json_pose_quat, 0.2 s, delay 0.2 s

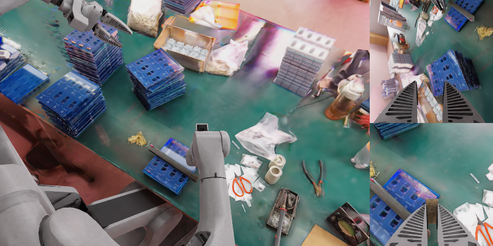R 500 -55 90, 25 31 -92, 77 -63 0, 21. L 522 409 349, 58 -46 -67, -62 28 -73, 58. Camera 105 -446 1089, 37 45 -81, 77 -64 0
{"right": {"position": [0.500, -0.055, 0.090], "rotation": [0.088, -0.885, -0.419, -0.184], "gripper": 0.021}, "left": {"position": [0.522, 0.409, 0.349], "rotation": [0.146, -0.467, 0.786, -0.378], "gripper": 0.058}}

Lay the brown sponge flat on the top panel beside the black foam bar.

{"right": {"position": [0.491, -0.004, 0.078], "rotation": [0.089, -0.884, -0.420, -0.185], "gripper": 0.018}, "left": {"rotation": [0.145, -0.467, 0.787, -0.377], "gripper": 0.060}}
